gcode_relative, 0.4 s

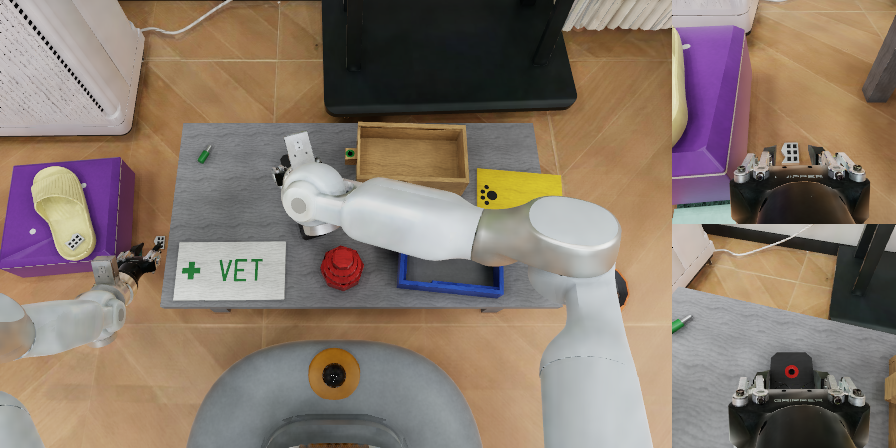R 611 80 304, 58 16 -80, 27 -96 0, 54. L 513 459 66, 71 1 -70, 1 -100 1, 42. Camera 155 -4 1198, 34 0 -94, -1 -100 0

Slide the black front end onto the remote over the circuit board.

T1 G91 G1 X-0.3 Y0.0 Z-0.1 A0.0 B0.0 C0.0 S66.3
T2 G91 G1 X8.2 Y0.6 Z-18.9 A0.0 B0.0 C0.0 S42.0
